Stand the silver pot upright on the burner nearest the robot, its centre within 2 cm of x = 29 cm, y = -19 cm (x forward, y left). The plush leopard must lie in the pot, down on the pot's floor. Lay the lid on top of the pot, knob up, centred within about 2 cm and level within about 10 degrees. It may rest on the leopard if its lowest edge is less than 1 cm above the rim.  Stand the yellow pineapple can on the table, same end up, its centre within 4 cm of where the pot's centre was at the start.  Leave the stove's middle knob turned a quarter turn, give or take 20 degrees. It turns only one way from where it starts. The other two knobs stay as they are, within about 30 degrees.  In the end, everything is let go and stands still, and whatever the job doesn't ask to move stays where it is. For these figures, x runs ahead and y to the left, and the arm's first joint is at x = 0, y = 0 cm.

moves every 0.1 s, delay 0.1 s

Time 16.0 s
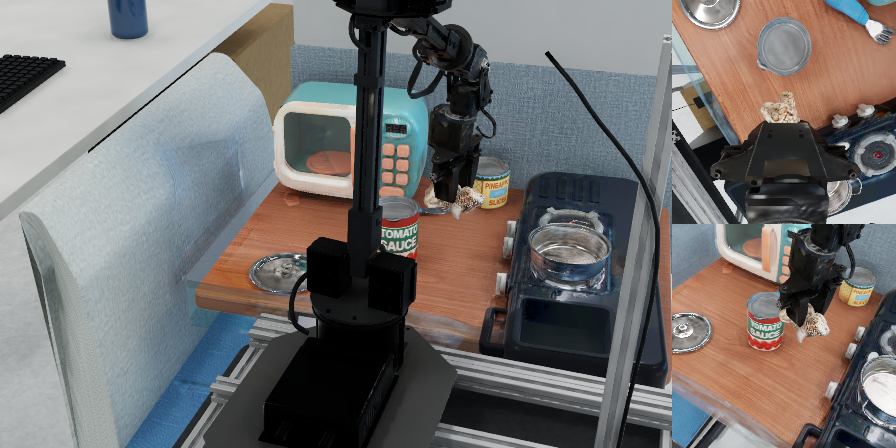C529 R538637513495600503436500423026

R567502482501508503490
R560503484501507503490
R553503485501507502490
R538511490501506501490
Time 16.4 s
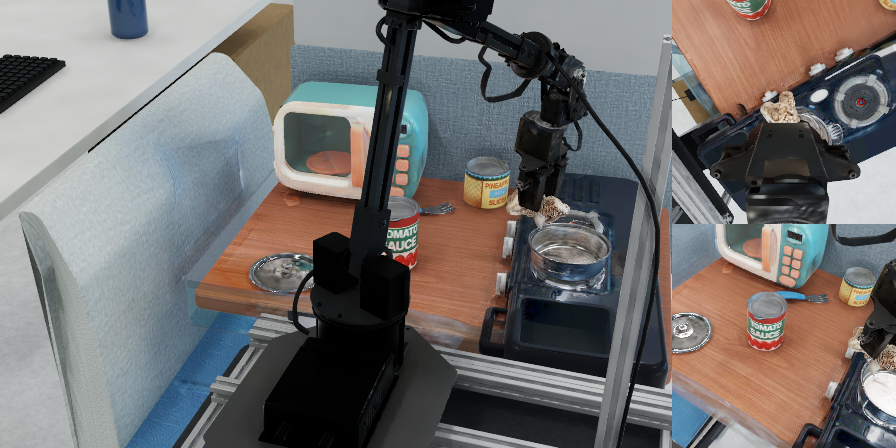C529 R562637507493600505432499427025

R527517494502504500490
R513524497
R506528500500502500490
R500526501
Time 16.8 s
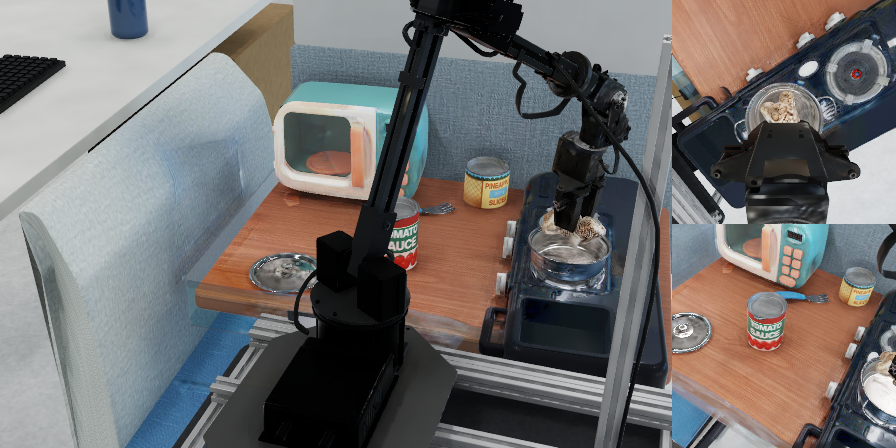C529 R571642505492599506429499429025

R499524501
R499517502
R499513503
R500509503501499499522
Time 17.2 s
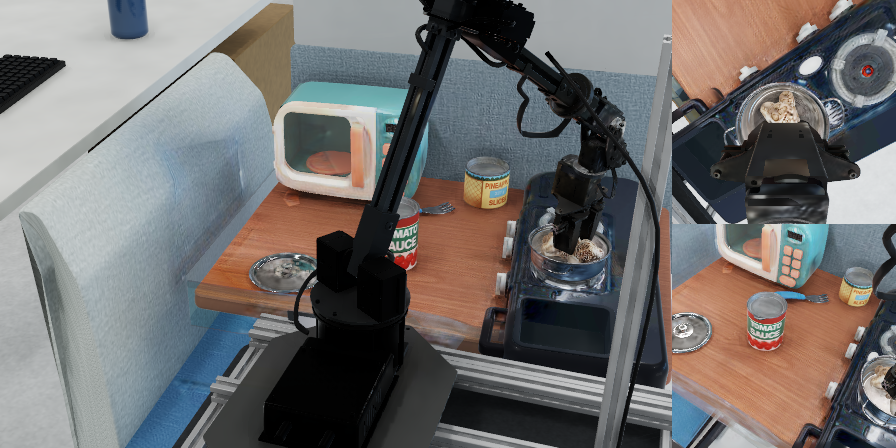C529 R571649505492599506428498430025

R499506503501499500522
R499503503500500500514
R499503502
R500503502
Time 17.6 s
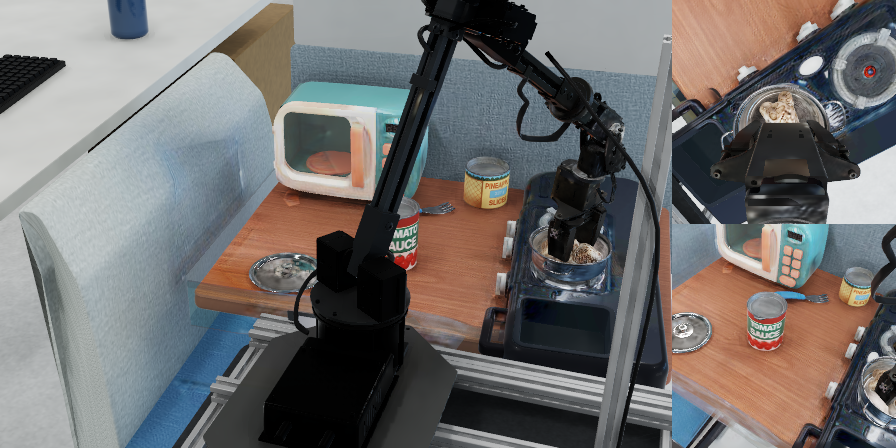C529 R571651505492599506429499430046

R500503502
R500502502
R500501502
hold
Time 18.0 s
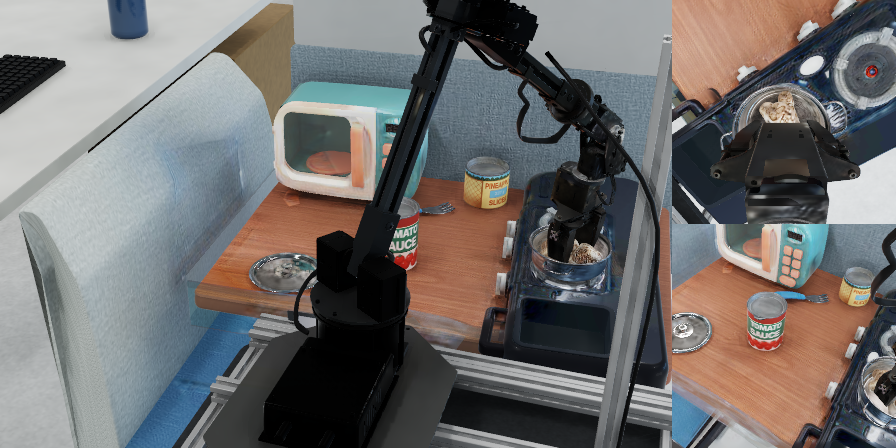C529 R571651505492599506429498430046

hold
hold
R501485501
R502471501500501499500
R496470501500500499486
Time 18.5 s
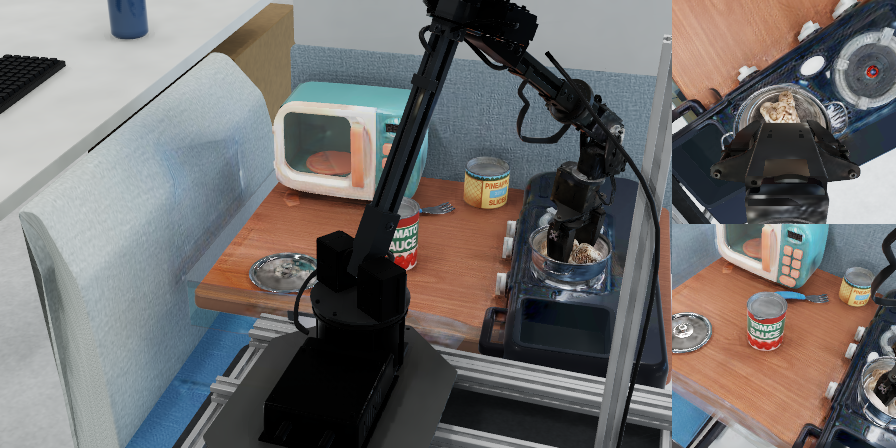C529 R571650504491599506429497430046

R491472502500499499486
R478484504500497499493
R470492507500496497500
R452496509499493497500
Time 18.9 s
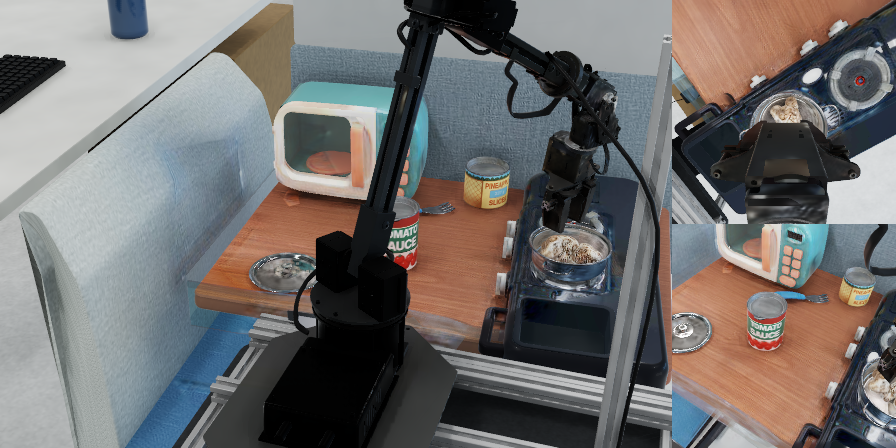C529 R566642505492599506429498430033

R441497512499491497500
R433496513499490497500
R431496514500489496500
R431497513500488497500
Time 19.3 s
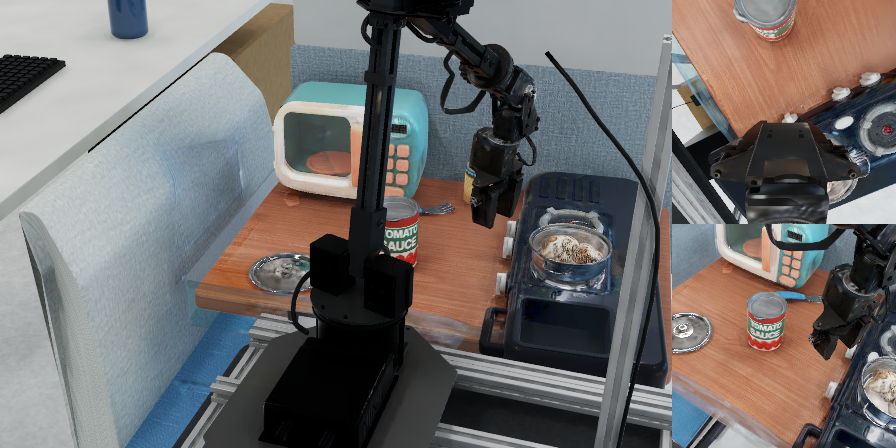C529 R544642509494600503434499425033

R430497513499488497500
R430500513499488497500
R429502513499487498500
R432507512500489498500
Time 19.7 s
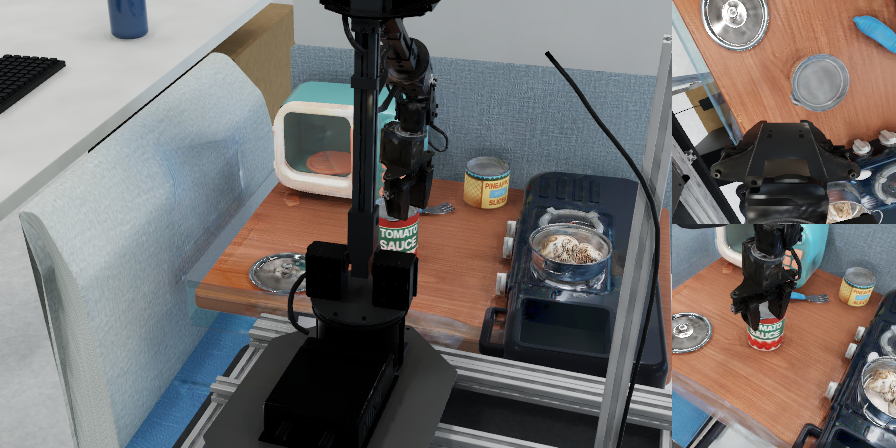C529 R518642513497600501441499419033

R434513512500491499500
R440521510499493499500
R445525508499495499500
R457528505499495500500
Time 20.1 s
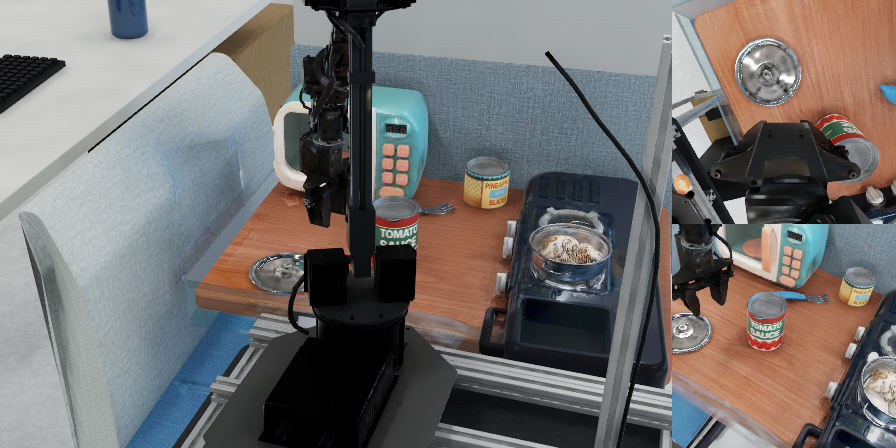C529 R495648517499600500445500416033

R468531504500495500500
R481525502
R489518500
R495508501
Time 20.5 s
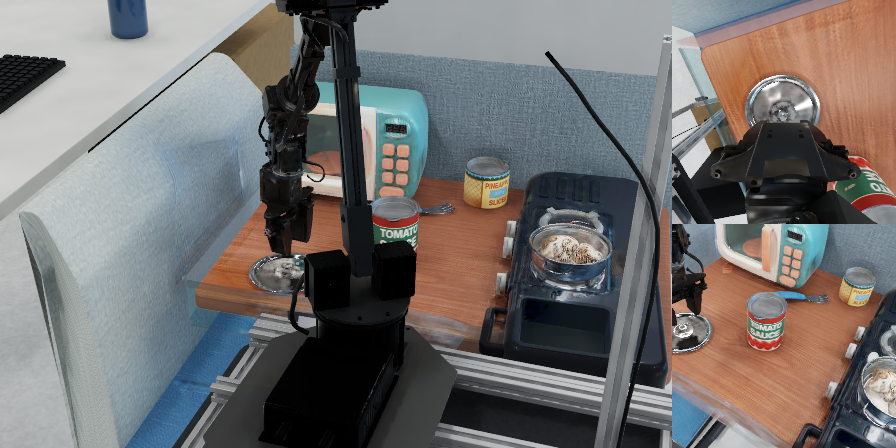C529 R484659519499600500448499414033

R498502501
R498500501
R498499502
R499499502
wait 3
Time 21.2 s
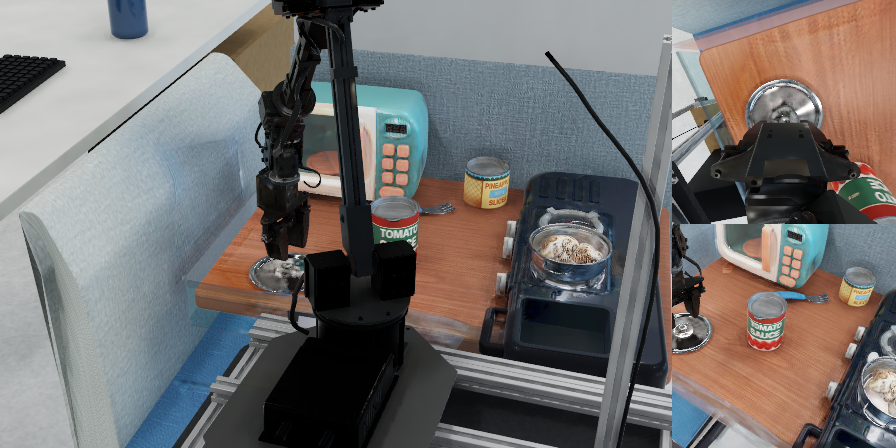C529 R483660519499600500449499414033

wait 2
R500507499
R500516497499500499500
R501518495
R501517496
R501512498
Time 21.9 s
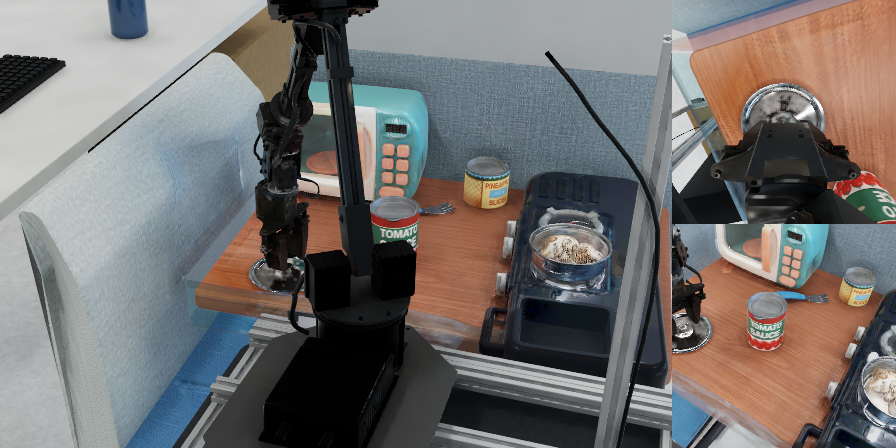C529 R483665519500600500449500414033

R501509498
R501505499500500500468
R501502499500500500468
R501501498499501500483
